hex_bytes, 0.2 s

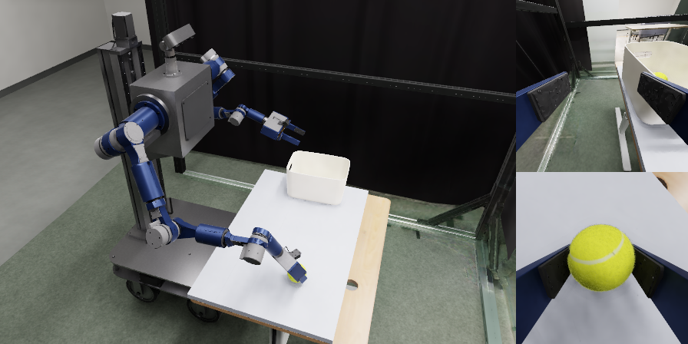R 134 1076 957, 41 87 28, 57 0 -82, 62. L 196 945 1673, 89 32 -32, -35 4 -94, 86. Camera 1112, 0 56 83, 100 0 0

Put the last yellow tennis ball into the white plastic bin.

85780177E800800800C2B800800800800800800000
